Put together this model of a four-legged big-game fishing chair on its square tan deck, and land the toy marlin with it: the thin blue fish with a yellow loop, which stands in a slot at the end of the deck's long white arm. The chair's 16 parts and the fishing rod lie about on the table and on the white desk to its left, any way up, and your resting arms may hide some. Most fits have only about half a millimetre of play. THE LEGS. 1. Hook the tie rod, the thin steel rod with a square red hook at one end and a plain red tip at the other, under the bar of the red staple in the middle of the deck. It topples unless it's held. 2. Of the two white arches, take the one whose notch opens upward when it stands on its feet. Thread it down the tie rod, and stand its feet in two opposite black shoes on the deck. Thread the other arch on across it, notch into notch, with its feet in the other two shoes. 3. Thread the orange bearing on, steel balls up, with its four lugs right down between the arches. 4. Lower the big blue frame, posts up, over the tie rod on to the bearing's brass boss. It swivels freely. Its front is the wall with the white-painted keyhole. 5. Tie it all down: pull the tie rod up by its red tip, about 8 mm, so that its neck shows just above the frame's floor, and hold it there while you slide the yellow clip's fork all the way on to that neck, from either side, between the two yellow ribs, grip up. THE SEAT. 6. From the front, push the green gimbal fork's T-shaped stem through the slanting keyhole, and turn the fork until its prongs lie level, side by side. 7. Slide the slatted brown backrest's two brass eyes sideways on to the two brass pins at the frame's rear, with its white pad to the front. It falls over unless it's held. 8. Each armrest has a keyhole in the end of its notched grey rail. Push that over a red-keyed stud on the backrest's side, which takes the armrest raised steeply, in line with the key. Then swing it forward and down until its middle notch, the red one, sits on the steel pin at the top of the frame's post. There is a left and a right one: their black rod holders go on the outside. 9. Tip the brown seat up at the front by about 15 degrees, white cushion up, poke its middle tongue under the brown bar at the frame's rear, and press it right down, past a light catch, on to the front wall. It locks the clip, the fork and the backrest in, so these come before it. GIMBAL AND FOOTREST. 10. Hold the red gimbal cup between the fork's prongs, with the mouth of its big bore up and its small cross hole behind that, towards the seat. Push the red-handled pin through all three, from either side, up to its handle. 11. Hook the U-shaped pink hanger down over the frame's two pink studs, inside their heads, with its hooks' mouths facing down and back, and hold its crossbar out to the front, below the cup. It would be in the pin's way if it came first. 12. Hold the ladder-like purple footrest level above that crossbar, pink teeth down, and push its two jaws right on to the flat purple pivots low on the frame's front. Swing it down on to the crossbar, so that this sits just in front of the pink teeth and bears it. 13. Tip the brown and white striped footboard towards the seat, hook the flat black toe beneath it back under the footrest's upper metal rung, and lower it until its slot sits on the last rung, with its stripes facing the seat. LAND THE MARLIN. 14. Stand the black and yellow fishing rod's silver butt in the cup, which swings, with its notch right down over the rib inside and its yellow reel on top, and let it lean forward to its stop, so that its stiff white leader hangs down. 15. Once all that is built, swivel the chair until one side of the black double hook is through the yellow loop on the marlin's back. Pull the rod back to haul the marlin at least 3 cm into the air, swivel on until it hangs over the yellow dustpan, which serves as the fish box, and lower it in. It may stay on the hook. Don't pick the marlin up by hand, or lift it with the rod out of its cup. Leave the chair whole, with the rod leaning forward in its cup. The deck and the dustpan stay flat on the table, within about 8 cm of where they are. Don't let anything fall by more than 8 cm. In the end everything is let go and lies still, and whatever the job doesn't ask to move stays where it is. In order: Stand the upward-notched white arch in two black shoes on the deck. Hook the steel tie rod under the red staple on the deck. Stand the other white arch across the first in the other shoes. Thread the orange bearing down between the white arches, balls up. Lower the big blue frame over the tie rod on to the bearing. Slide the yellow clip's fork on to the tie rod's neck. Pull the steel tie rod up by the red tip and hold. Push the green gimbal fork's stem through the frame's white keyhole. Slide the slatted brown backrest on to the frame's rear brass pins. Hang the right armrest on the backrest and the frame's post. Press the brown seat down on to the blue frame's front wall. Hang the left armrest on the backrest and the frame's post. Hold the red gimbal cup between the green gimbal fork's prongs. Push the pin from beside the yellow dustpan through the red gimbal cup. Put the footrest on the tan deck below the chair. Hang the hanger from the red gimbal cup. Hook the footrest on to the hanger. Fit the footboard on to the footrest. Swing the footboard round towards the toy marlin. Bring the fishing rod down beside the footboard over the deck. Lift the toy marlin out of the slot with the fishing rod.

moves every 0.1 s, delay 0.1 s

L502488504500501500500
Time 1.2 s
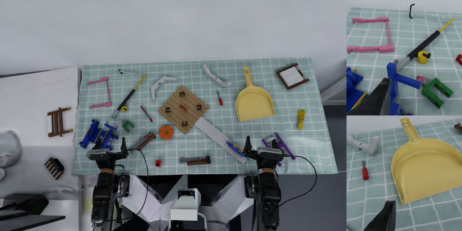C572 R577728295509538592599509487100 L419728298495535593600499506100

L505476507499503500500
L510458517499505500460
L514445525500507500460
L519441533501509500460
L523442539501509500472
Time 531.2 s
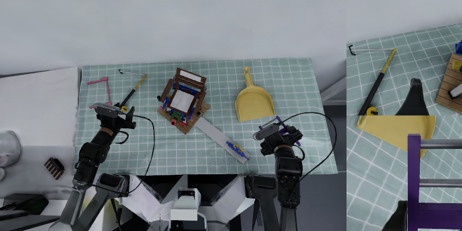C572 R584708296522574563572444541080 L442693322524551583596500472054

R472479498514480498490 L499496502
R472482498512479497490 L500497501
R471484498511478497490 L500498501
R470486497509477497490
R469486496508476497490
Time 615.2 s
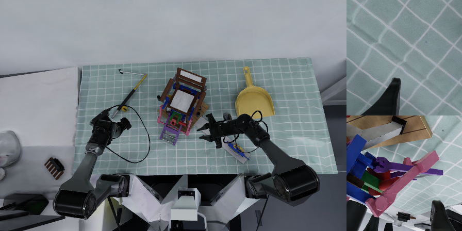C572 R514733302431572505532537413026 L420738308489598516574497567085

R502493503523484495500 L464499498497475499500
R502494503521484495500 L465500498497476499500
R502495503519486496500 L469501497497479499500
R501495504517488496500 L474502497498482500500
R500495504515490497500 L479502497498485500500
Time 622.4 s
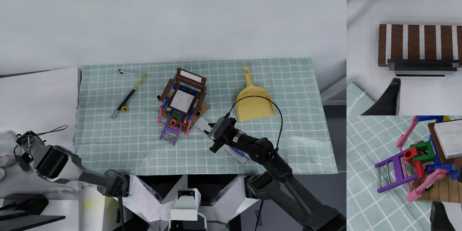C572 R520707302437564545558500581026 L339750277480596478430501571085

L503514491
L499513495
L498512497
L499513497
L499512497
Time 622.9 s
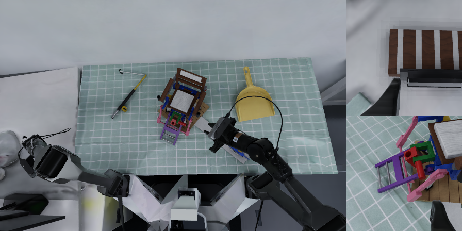C572 R520707302437564545558500581026 L339755274478595477429501570085

L500512497
L500511497
L500510497
L500507498500501499460
L500505499500501499460
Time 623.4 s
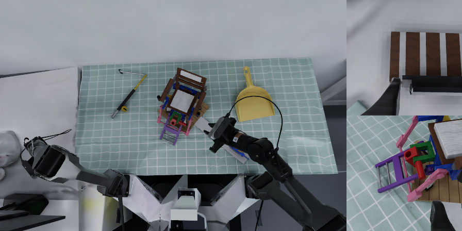C572 R520707302437564545558500581026 L339758273478595477429501570070

L501504500499501499460
L501504500499500499460
L501504500499500499460
L501504501500500499460
L501504501
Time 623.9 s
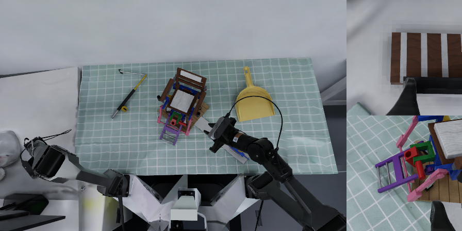C572 R520707302437564545558500581026 L339758273478595477429501570063

L501503500
L501503500
L501503501
L501503501
L501503500
L500503500
L500503500
L501503500
L501503500
L501503500
L500503500
L500503500
R499499501497502502500 L500491501499501500490
R498498502495504504500 L499479502499502501490
R496496503493506506500 L494467508499507504490
R495496504492507507500 L489456515501511507490
R495495505492506506500 L487455519502512509490
R493493506491507508505 L486455522502514510490
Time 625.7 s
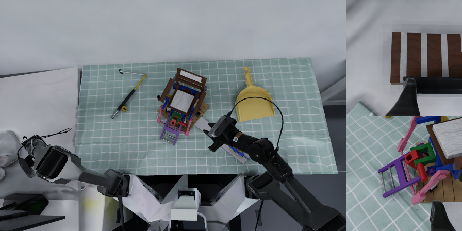C572 R519706302436563545564510577026 L337750275472594478436499577063

R492492507489509510505 L486455525502516511490
R493495506490507508500 L489462520502513510490
R493495507488508509500 L488461522502515511490
R492494508486510510500 L487458525502517513490
R493496506489507508500 L488463521502514512490
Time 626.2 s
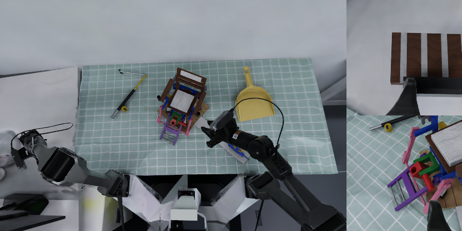C572 R517703304434560545569525568031 L334741282462591485450494586063

R492496506488508509500 L487459524502516513490
R491495507486509510500 L488456527502518515490
R490493509483511512500 L488449532501521517490
R489492510482512513500 L488446534502522518490
R489493509482511513500 L490445534501522518490
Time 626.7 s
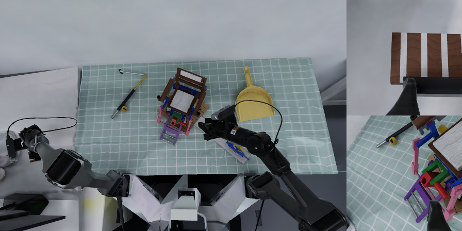C572 R514701307431558544572549549031 L330729292446584497475488596062

R489494509482511514500 L493446534501522519490
R490494510482511514500 L496446533501522519490
R490493510482511514500 L498445533501522519490
R490493510482511513500 L500446533500521519490
R489493510482511513500 L502446534500521519490
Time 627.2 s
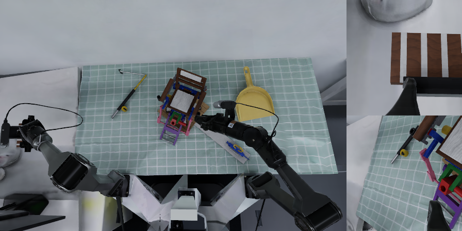C572 R511699311428554543566571522031 L329716304433573513506487599062

R489493510482510513500 L504447534500521520490
R489492511481510514500 L506447533500521520490
R490492512482510514500 L509448532499521520490
R490493511481510514500 L511449532498521520490
R490493511481510514500 L514450531498521520490
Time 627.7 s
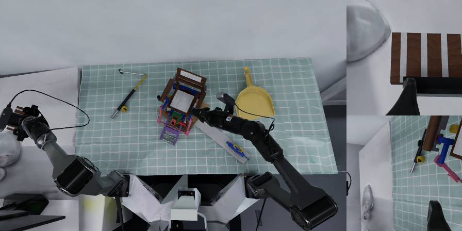C572 R507695315425550543553585494031 L331704316426560530535496594062

R490493512481510514500 L515450531499521520490
R490493512481509514500 L517451530499521520490
R490493512482509514500 L519453530498520520490
R489493512481509514500 L522455529498520520490
R489493512481509514500 L523456528498520520490
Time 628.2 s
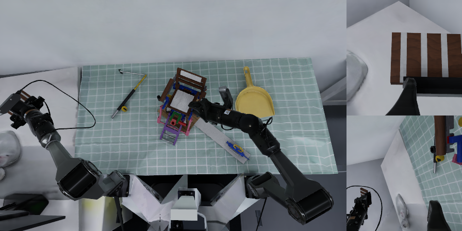C572 R504692320422545543532588466031 L337693328426547547559512580062

R490493514481509514500 L525457527498520520490
R491493514481509514500 L526459526498519520490
R491493514482509514500 L528461525498519520490
R490493514481508514500 L530463524498519520490
R493496510487505509500 L522470516499513515490
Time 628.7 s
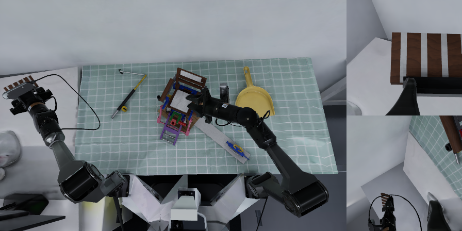C572 R501690324420541544511582444031 L344685337430536562572530563062

R494496510488505509500 L522472514500512513490
R493497509489504509500 L521474512501511512490
R493496509488504509500 L522473512501511513490
R495497507492502506500 L518475508503508509490
R495497506493502505500 L516477506503507508490
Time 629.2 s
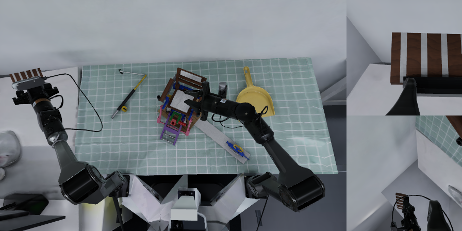C572 R500688328419538545495572431031 L351681344437530571575545548062

R495498506494501505500 L515478505502507508490
R495499506493501505500 L516478505502507509490
R495499505494501505500 L515478505503506508490
R495499504494501504500 L515478504504506506490
R495498505494501504500 L514478504503505506490
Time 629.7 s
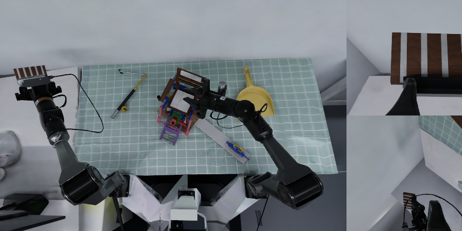C572 R499687330419536545488567426031 L355680347440527575575551542063

R495498504494501504500 L514478504503506507490
R496499503496500503500 L512478502503505506490
R497500502497500502500 L510478500504503504490
R497500502 L508480499505502502490
R497500501 L507480498505501502490
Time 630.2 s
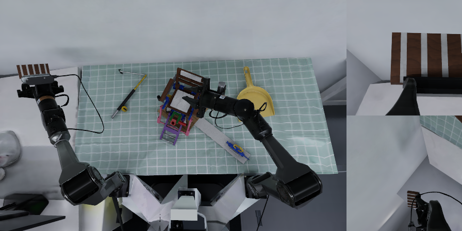C572 R498687331418535546485563424031 L357680348442526577574556537063

R497500501 L507480498505501502490
R497501501 L506480497505501502490
L505483498505501501490
L503488499504501501490
L502493501
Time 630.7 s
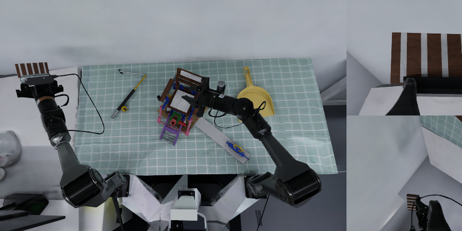C572 R498687332418535546484562423031 L358676348442523578574555539063

L501496501
L500498500
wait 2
R498498505495502504500 L510496507498505506490
R495496510489505509500 L520494513496510512490
R494495514484507513500 L529492518495514516490
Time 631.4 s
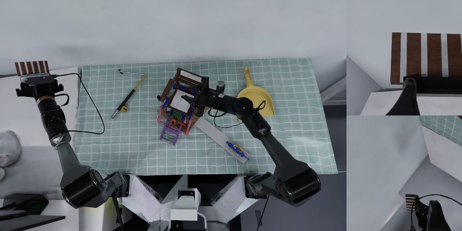C572 R497687333418535545483560422031 L360674349444521580574557537063

R493495516482509514500 L532493519494516518490
R493495516482508514500 L533497518494516518490
R492496516483508513500 L534500517494516519490
R490498516485507511500 L535503515494516518490
R488500516487506510500 L536505514494516518490
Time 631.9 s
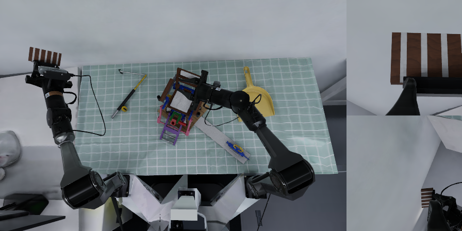C572 R493685339416530546464534413031 L374670357460512591561578517063

R491501511492504506500 L537506513494515518490
R495500505496503503500 L538507513495515519490
R498499502 L538508512495515519490
L538509511496515519490
L538510509497515518490
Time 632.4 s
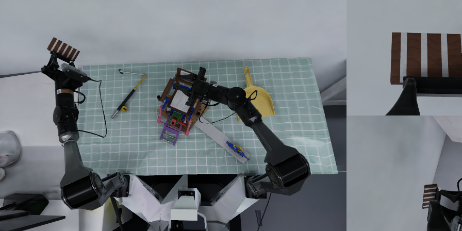C572 R492685342416529547460527412031 L390669363479507597540592502063

L539512508497515518490
L539514507497515519490
L540515507497515519490
L540516506497515519490
L540518505498515519490
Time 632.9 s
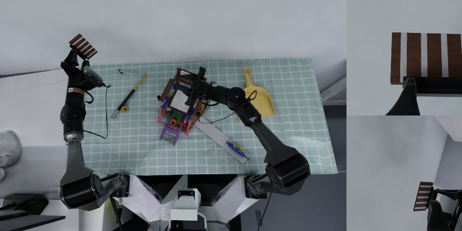C572 R491685342417529547459526412031 L407670365499504600514599496063

L540520504498515519490
L540522503498515519490
L541524501499515518490
L541524500499516518490
L541525498500516518490
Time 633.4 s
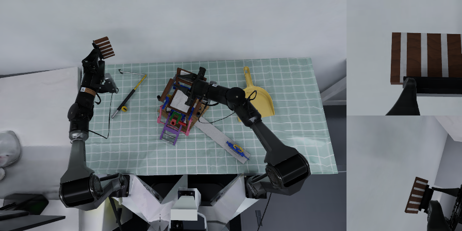C572 R491685342417529547459526413031 L424673365521504598487599499063

L540525497501516518490
L541526495501516518490
L541526494502516517490
L541527492502516517490
L540527490503516517490
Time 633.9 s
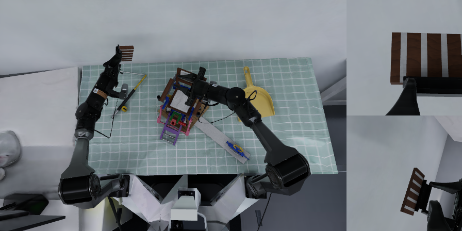C572 R491685342417529547459526413031 L439677363540505592466594510062

L540528488503516516490
L539528486504517516490
L538528485504516515490
L534526485504515513490
L526523488503511510490
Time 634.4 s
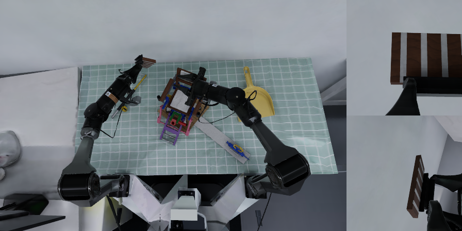C572 R491685342417529547459526413031 L457683356561507579451582530062

L520522490502509509490
L517521491501508507490
L514520492500507506490
L512519493499506505490
L508517496499504504490
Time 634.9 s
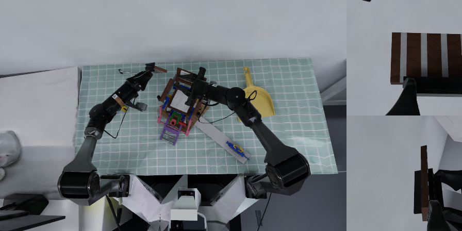C572 R491685342417529547459526413031 L465686352569508572448575541062

L507517496498503504490
L507517496498503503490
L507517496498503503490
L507517496499503503490
L506517496498503503490
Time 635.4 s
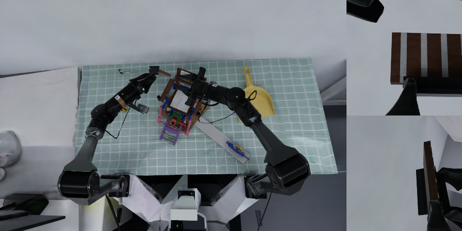C572 R491685342417529547459526413031 L468687350572509569448572546062

L504516498498502503490
L502514499497501502490
L501514500497500501490
L500513501496500501490
L500513501496500501490
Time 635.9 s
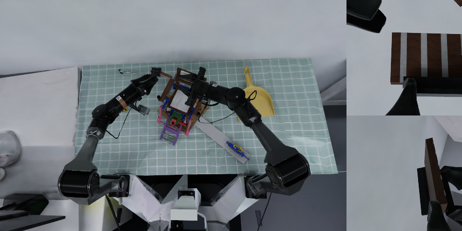C572 R491685342417529547459526413031 L469688350573509567447570548062

L499513501496500500490
L499511501497499500490
L499507500
L499503500
hold
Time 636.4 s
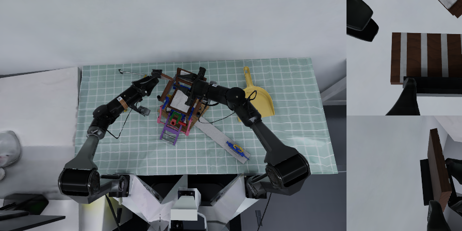C572 R491685342417529547459526413031 L469691349574512567447571546063

hold
hold
hold
hold
R493503504501499500500
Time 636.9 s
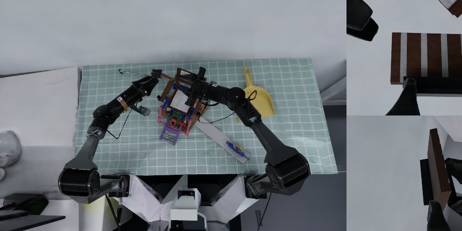C572 R491685342417529547459526413031 L469691350573512567447572546063

R487504508502498499500
R484506511502497499500
R485508511
R487509509
R489507507
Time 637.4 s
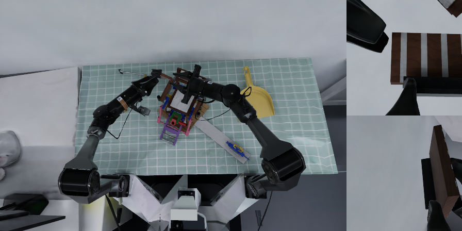C572 R486686345416528545462528412031 L468691350573512567447571545063

R492505505
R493505505
R493506506
R492507506
R492507506
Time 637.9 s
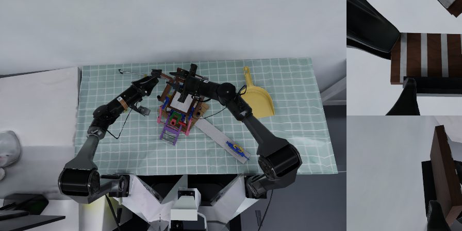C572 R484687346416528545462529412031 L468691350573512567447571545063

R494505505499501500469
R496504504500501500469
R498504503499500500483
R498504502499500500492
R498504501499500500492
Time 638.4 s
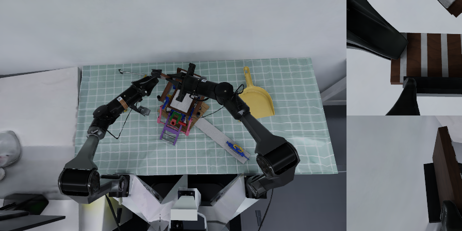C572 R483687348416528546462529412009 L468691350573512567447571545063

R498504502499500500492
R498504501
R498504501
R499503500
R499503500
R500503500 L502499500
R500502500 L502499500
R500502500 L502499499
L502498499
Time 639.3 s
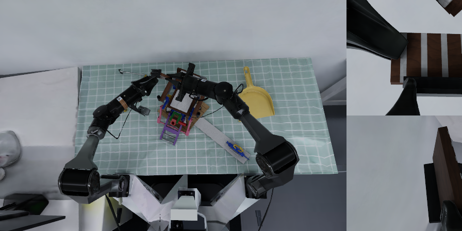C572 R482688348416528546462528412009 L468692350572512568446571545063

L502498499
L502499499
L501499499
L502499499
L501499499
L501499499500501500514
L501499500500501500514
L501499500500501500512
R501498499
R501498499
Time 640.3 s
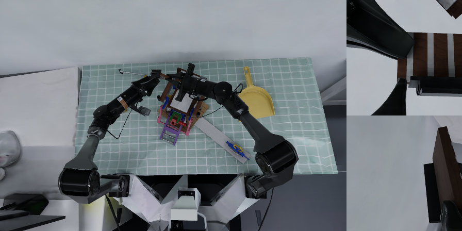C572 R482689348416529545462528412009 L469692350573512567447572544075

R501498499
R500498499 L494499497
R500498499 L489499494500499500500
R501498499 L485499490
R501498500 L482498486
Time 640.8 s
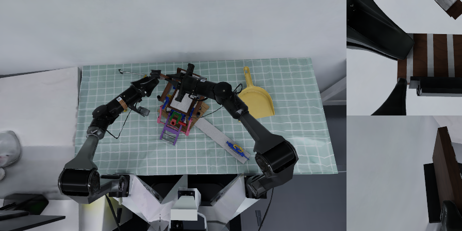C572 R481689347415529545463528411009 L467691348574512566447572545075

R502498501 L481498484
R502499502 L481499483
R502498502 L480506487496496499500
R502498502 L478512490493494497500
R502498501 L478517494489492493500
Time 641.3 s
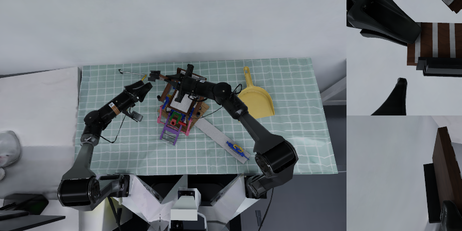C572 R481689347415529545463528411009 L462688343574510566449572546075

R501498501 L479520496486490490500
L481522499484489488500
L481522500483487486500
L480524502482485485500
L479526503482484485500
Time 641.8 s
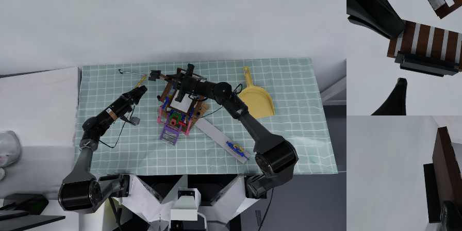C572 R482689348416529545462528412009 L457694340570511570457585529075

L479528503482484485500
L480528502481484485500
L481529500481484486500
L481531499481484486500
L483532497481484486500
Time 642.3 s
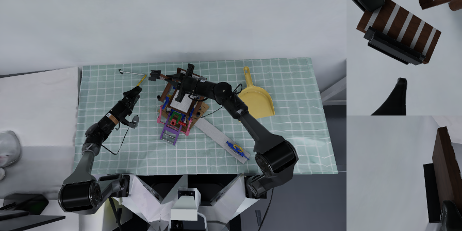C572 R482689348416529545462528412009 L452703340559515579475597500075

L485532495481484486500
L486533493481484486500
L486534492480485486500
L486535490480485486500
L487535488480485487500
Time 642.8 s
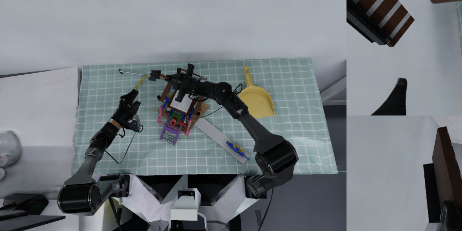C572 R482689348416529545462528412009 L449712338549523584496597476075

L489536484480485487500
L489537482480485487500
R503495487503500496492 L491537478479485487500
R506492475506499492492 L494536475479485487500
R511491464510499488492 L500532468479487487500
